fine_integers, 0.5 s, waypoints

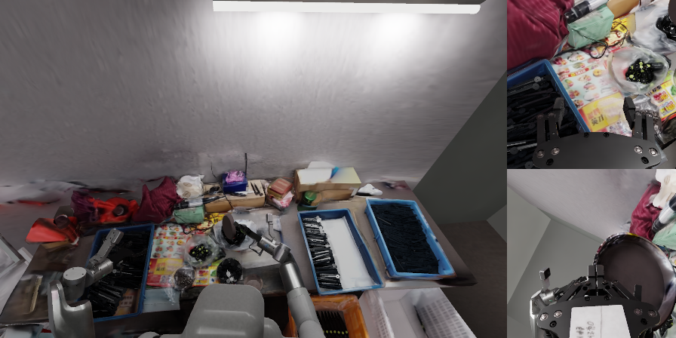R 530 46 211, 36 86 35, 46 16 -87, 1. L 360 436 258, 78 -30 -56, -35 -93 0, 70. Camera -89 -31 1218, 70 1 -71, 5 -100 4
53009,4557,21141,-12401,212,-6675,144,35983,43604,25846,25881,-4726,13769,6980

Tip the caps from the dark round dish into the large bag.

50589,1994,22123,-13450,-1711,-7443,0,35983,43604,25846,25881,-4726,13769,6980
